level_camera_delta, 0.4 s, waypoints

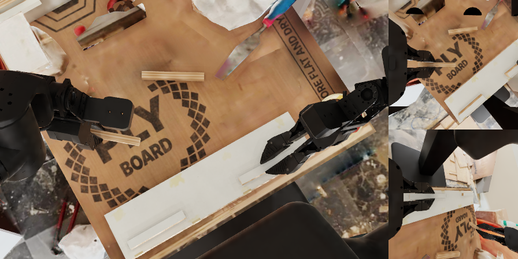R 151 952 98, -57 71 -42, -46 15 88, 16. L -194 942 157, 8 100 -1, -18 0 -98, 15. Camera 1006, 0 99 17, 100 0 0

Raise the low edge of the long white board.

R504501494512500507484 L503501479500533499485
